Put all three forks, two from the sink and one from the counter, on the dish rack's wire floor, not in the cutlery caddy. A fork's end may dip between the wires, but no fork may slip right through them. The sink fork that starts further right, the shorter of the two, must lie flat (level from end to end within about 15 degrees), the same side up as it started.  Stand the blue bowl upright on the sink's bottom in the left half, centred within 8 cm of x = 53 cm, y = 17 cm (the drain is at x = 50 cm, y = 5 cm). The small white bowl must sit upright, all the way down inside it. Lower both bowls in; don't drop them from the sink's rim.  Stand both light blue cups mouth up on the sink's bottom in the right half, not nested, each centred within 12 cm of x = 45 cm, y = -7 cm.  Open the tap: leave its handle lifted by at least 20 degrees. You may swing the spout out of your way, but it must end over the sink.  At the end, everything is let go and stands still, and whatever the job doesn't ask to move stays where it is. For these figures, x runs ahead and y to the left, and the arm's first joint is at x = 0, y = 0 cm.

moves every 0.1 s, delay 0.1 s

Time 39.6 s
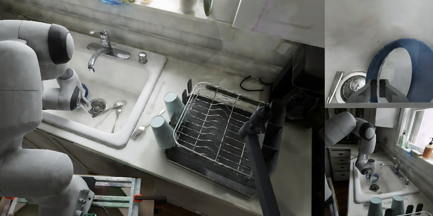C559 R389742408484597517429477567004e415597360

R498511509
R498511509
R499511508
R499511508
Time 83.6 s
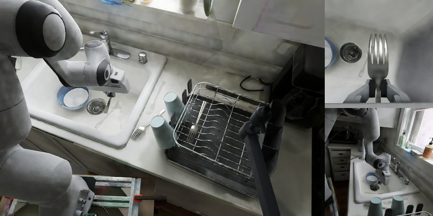C559 R442710396505599486598493481008e427566336

R541405460505508502500
R552416456505508501500
R560424454505508501500
R568435451505508500500
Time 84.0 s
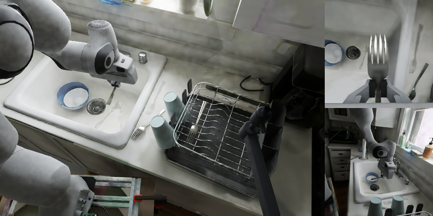C559 R458680388502600491596496473008e426552311

R572444450505508501500
R574452450505507501500
R575457451504507501500
R577463454504507500500
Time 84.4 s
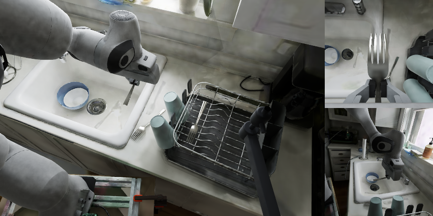C559 R482664376501600496594498466008e426548297

R580466458503507500500
R584475462502506499500
R587484464501505499500
R590498467500503498500
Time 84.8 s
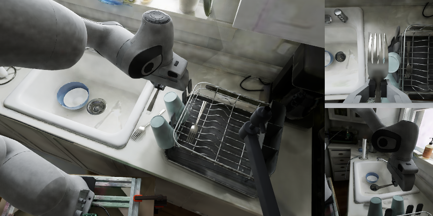C559 R506654364502600501592499461008e430548294

R593512470498502498500
R595523473496502497500
R598530476495502497500
R600533477495501496500
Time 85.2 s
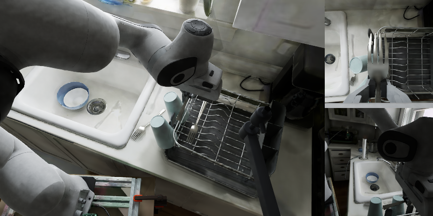C559 R529656356503600501591498460008e437551300

R601533477496501496500
R596536479494501496500
R591539482493501497500
R574545491490502499500
